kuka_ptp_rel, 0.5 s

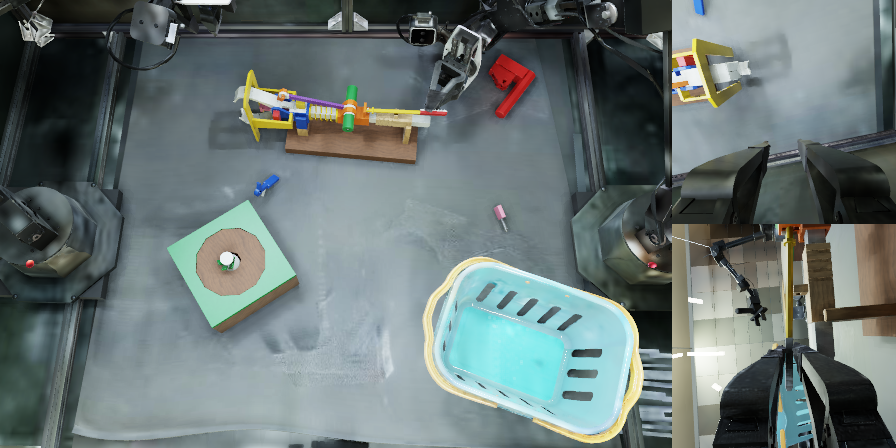R joints -62 42 7 70 105 -51, 209 -134 100, -80 59 -3, 0 -5 -100, 4. L joints 50 5 4 0 80 153, 299 219 176, 0 -1 -100, 24 97 -1, 24. Camera -248 -5 862, 32 2 -95, 2 -100 -2

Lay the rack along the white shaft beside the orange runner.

R: PTP_REL {A1 0.56, A2 0.40, A3 -0.89, A4 0.60, A5 -0.19, A6 0.60}
R: GRIP(0.0)
L: GRIP(22.3)
